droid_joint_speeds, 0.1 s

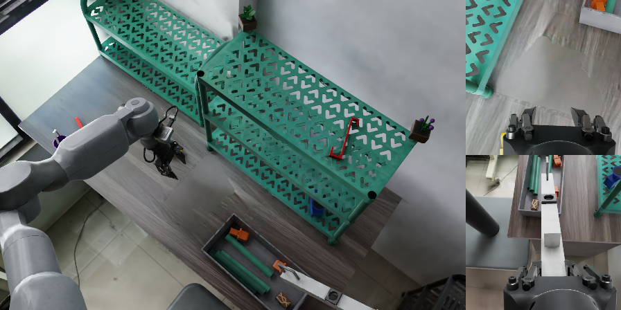R joints 32 15 -67 95 25 -15 -80, 431 -298 267, -3 39 -92, 100 8 0, 34. L joints 16 -27 27 -70 -5 11 68, 477 425 82, 10 -31 -95, -96 -27 -1, 58. Camera 155 -40 1320, 34 27 -90, 62 -79 0

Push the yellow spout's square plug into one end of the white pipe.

[0.53, 0.06, -0.53, 0.02, 0.14, -0.01, 0.04, 1.00, -0.06, -0.06, -0.04, 0.41, -0.02, -0.25, 0.03, 0.34]
